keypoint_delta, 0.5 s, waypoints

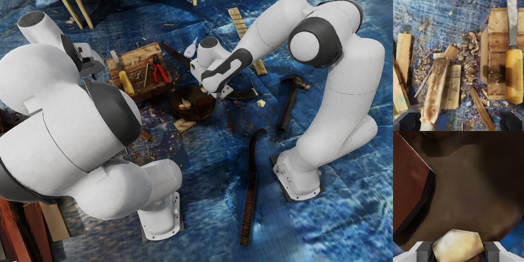R 41 903 622, -1 100 -6, -60 4 80, 45. L -434 673 501, -2 100 6, 91 0 41, 75. Camera 970, 0 92 40, 100 0 0

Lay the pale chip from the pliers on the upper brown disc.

R496508500498501507503499500 L499500500506499502497500499
